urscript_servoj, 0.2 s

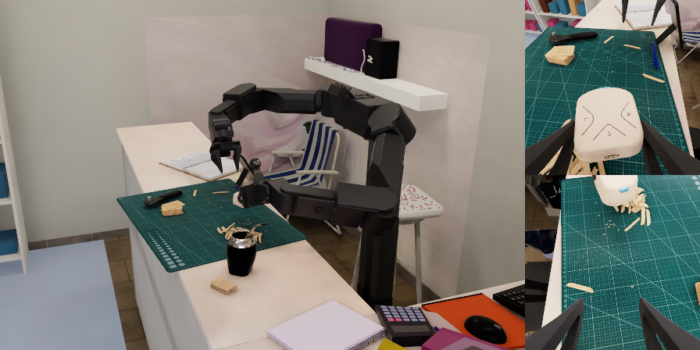R joints -87 37 93 -82 -83 44 39, 474 -63 131, 1 68 -73, 100 -1 1, 55. L joints 51 -46 -46 80 72 -55 -39, 478 160 111, 19 -87 -45, -98 -21 -1, 61. Camera 982 1689 772, -32 -88 -34, -94 34 0
servoj([-1.5118, 0.6533, 1.6164, -1.4326, -1.4408, 0.7703, 0.6849]) # right
rq_move(116) # right
servoj([0.8883, -0.8027, -0.8110, 1.4047, 1.2536, -0.9538, -0.6817]) # left
rq_move(98) # left

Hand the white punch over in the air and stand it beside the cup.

servoj([-1.5321, 0.6561, 1.6466, -1.4707, -1.4452, 0.7464, 0.7546]) # right
rq_move(154) # right
servoj([0.8590, -0.8523, -0.7867, 1.4082, 1.2568, -0.9687, -0.6436]) # left
rq_move(126) # left
